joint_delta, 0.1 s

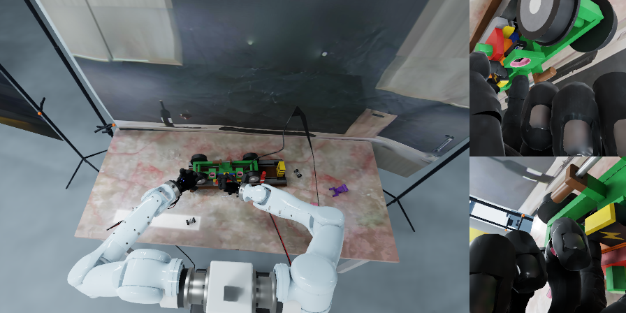R joints -33 -62 -3 -78 -140 10 -10, 528 53 132, 89 12 -45, 10 -99 -5, 27, tips -31 -122 202, -6 -159 189, -6 -127 125, 12 -123 117, 18 -112 91. L joints 90 -35 -71 -112 60 -10 -8, 451 179 190, 15 -46 -88, 91 -27 30, 29, tips -10 128 210, 7 154 199, 4 121 123, 13 120 110, 29 119 94. Camera -91 -23 1274, 54 3 -84, 5 -100 0

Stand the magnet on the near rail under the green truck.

R499496498505498501499473t500500500i500500500m500500500 L500500500500500500500501t501500500i500499500l500500500
